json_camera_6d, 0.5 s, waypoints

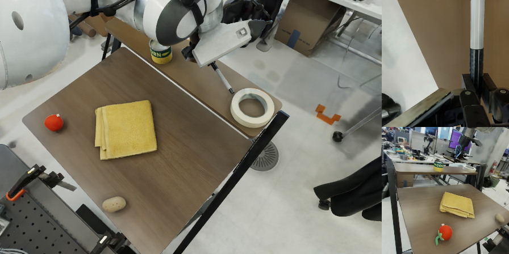R 51 -184 666, 17 28 94, -87 50 0, 13. Camera 710, 0 -45 -89
{"arm": {"position": [0.051, -0.184, 0.666], "rotation": [0.466, 0.821, -0.330, -0.869, 0.495, 0.004], "gripper": 0.013}}

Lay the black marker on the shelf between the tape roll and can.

{"arm": {"position": [0.005, -0.192, 0.704], "rotation": [0.495, 0.775, -0.394, -0.857, 0.511, -0.071], "gripper": 0.000}}
